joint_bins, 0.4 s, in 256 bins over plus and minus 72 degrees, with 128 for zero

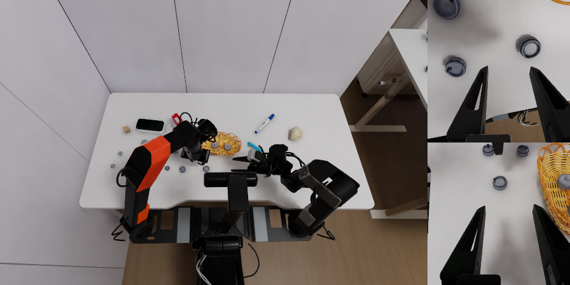R joints 34 99 -15 -58 41 -14, 210 -51 86, 21 92 -33, 97 -23 -1, 46. L joints -44 113 -89 61 -1 -31, 233 97 68, 6 -7 -100, -23 -97 5, 41. Camera -167 38 937, 49 -1 -87, 0 -100 1

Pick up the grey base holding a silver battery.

129 130 127 128 129 127 122 121 139 116 136 128 125 111
